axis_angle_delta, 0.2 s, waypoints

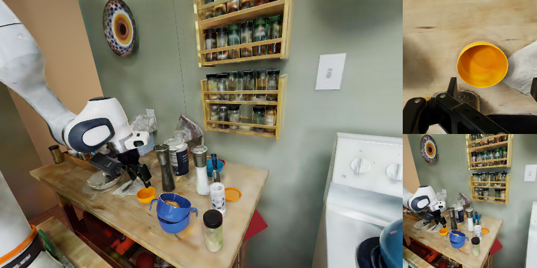R 358 -12 74, 17 -1 -99, 8 100 0, 87. Camera 17 -540 460, 78 53 -34, 53 -84 -8

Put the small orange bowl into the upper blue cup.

position: 0.6 -0.7 -1.1; rotation: -0.81 -0.37 -0.45 0.5
